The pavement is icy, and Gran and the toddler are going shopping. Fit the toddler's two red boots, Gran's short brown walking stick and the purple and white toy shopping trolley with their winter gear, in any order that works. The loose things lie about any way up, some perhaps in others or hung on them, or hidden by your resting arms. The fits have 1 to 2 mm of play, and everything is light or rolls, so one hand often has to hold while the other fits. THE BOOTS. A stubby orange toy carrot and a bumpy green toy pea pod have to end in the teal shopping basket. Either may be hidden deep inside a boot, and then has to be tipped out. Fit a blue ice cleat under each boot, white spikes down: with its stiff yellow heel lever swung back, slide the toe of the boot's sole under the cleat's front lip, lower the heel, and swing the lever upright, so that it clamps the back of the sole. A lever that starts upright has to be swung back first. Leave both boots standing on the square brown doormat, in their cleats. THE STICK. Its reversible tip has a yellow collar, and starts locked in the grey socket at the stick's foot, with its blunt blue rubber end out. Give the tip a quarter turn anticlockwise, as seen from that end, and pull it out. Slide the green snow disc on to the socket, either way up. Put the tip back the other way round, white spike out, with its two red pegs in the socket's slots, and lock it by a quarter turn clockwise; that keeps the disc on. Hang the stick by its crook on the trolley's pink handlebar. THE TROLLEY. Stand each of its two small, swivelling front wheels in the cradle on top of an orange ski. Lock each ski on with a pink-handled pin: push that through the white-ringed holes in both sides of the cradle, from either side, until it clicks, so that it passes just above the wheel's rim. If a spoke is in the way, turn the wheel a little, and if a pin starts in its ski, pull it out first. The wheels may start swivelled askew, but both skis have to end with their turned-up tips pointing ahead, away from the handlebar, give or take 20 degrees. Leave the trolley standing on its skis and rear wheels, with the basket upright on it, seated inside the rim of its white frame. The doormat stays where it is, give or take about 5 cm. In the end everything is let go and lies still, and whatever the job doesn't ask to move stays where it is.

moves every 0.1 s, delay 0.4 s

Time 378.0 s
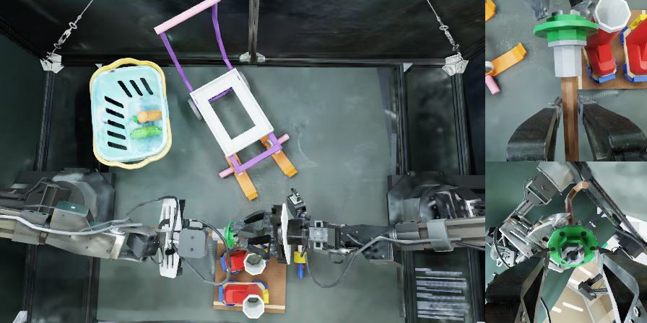C581 R498670237404526503517569430045 L481677236562579501502500400011

R535514506491502491500
R532521508491503489500
R532527510491503487500
R526525509493502488500
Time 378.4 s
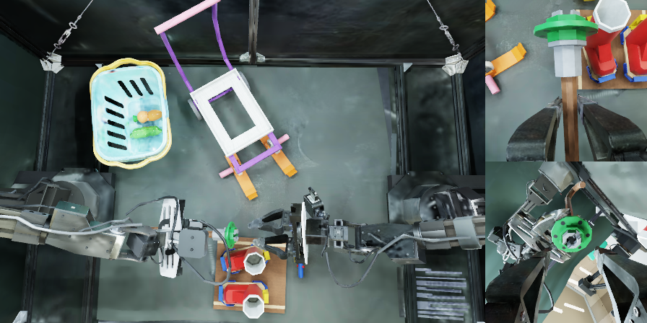C581 R509668238404529502518567428045 L481677236562579501502500400011

R522526507501498488500
R520528505508494486500
R516525501513491487500
R513522500514489488500
